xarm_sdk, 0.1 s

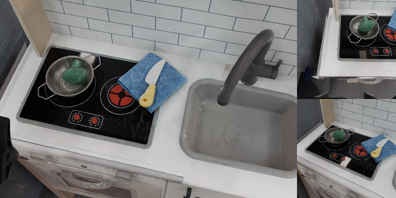R 225 131 66, 68 -1 -73, 0 -100 1, 68. Camera 103 -165 597, 47 10 -88, 21 -98 0
arm.set_servo_cartesian([225.4, 130.6, 65.9, 178.8, -43.0, 0.7])
arm.set_gripper_position(782)

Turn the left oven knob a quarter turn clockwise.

finish()
